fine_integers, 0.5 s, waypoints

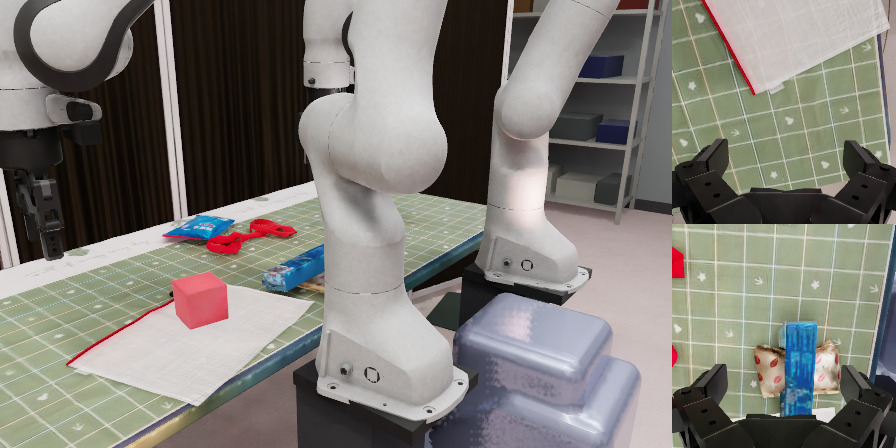R 309 -22 226, 3 -3 -100, -99 -10 -3, 85. L 299 548 212, 0 0 -100, -98 19 0, 85. Camera -446 832 467, 62 -72 -31, -76 -65 0
30874,-2177,22628,-23244,21081,-691,8470,29895,54768,21226,19908,-24249,48,8491

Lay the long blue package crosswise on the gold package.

29802,-1992,22234,-23515,20914,24,8482,29893,54768,21227,19912,-24239,38,8489
